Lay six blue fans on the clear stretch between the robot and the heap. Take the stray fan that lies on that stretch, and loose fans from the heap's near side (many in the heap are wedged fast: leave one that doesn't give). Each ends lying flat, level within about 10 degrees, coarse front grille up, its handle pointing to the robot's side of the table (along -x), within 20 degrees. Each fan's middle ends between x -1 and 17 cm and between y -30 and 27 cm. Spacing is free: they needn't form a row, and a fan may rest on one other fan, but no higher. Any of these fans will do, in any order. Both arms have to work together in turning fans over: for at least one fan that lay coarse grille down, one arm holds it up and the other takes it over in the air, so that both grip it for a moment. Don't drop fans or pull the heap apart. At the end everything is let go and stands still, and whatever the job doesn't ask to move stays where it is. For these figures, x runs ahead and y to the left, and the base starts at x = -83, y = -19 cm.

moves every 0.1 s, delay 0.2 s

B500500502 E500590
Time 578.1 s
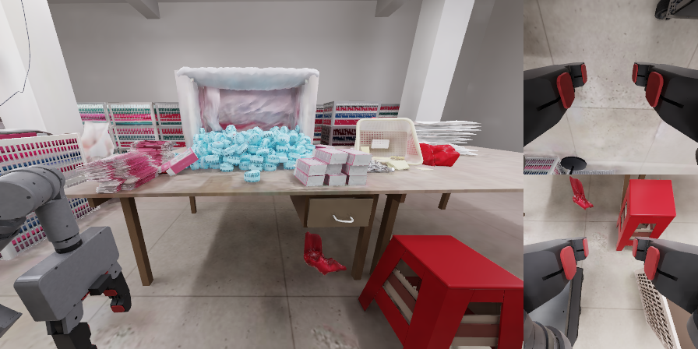C517 R625574288498583556600501502106e665536206 L392642334500600503501503400106e355580301 E500519

E500590
E500544
E500508
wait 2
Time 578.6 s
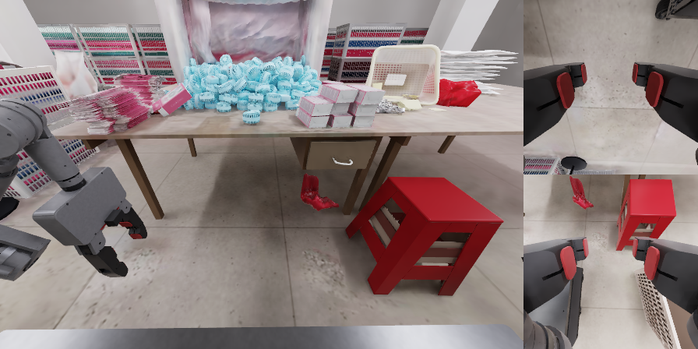C535 R624573287498583556600501501106e663534205 L391640335500600503500503400106e354578302 E500535

R499498501e499498500
R495492503e497492502
R491486507500501502500e495484504
R486480512499501503500e492478506
R481475517499500503500e489470510
R475472522499500504500e487466516
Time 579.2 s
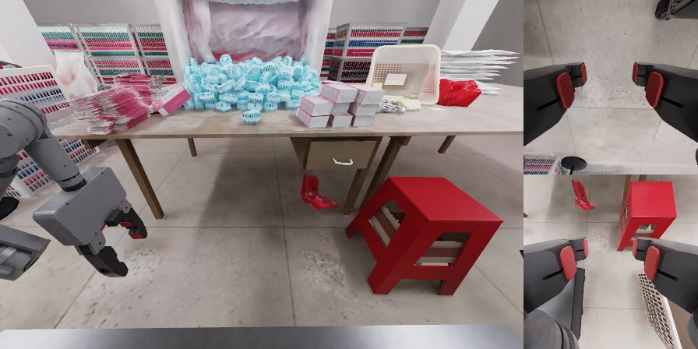C535 R621569289497583556600503501106e662530207 L391640335500600503500503400106e354578302 E500535

R470470528498500505500e484463522
R465470534497500505500e481460529
R459471539497499505500e480461536
R454476543496498506500e479464543
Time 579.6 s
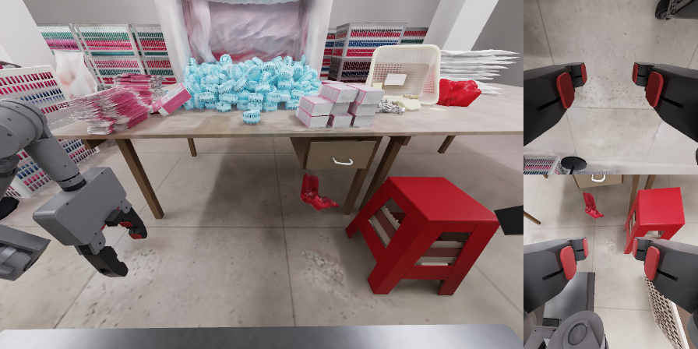C535 R609556299492584554600510501106e656516215 L391640335500600503500503400106e354578302 E500535

R450482547495498507500e478469549
R446488548495497508500e477474553
R444495549494497509500e476480556
R444500547493498509500e475486557
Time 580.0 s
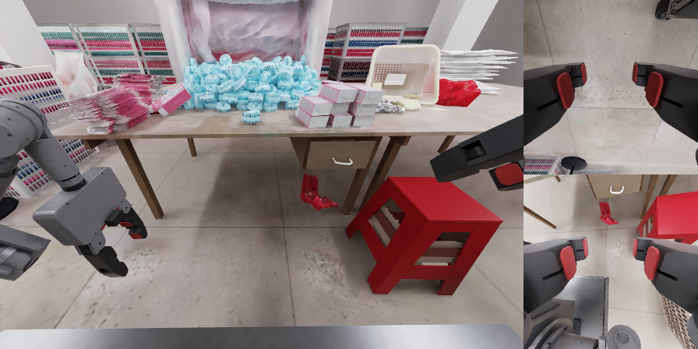C535 R589546318482585549598519503106e646501233 L391640335500600503500503400106e354578302 E500535

R445505544492498509500e475492557
R447511540492498509500e476498554
R452514536492499508500e479504548
R459514530493499507500e482506542
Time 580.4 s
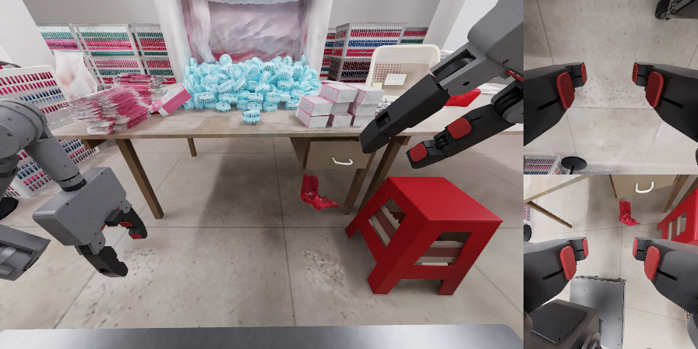C535 R565547337469586539594533504106e636496256 L391640335500600503500503400106e354578302 E500535

R467514523494499507500e487508533
R476512516495500505500e491507523
R486507509497500502500e494504513
R495503503e498502505
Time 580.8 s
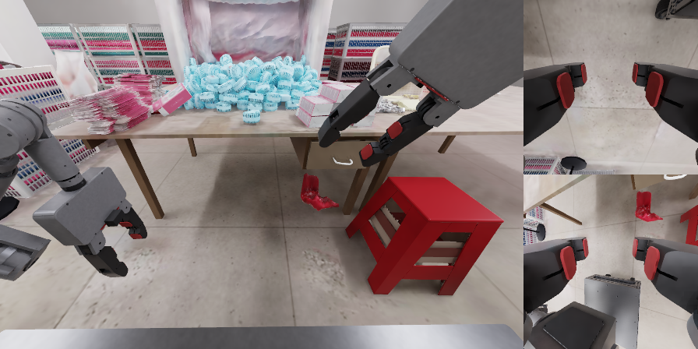C535 R549552348459586530590543501106e629498272 L391640335500600503500503400106e354578302 E500535

hold
hold
hold
hold
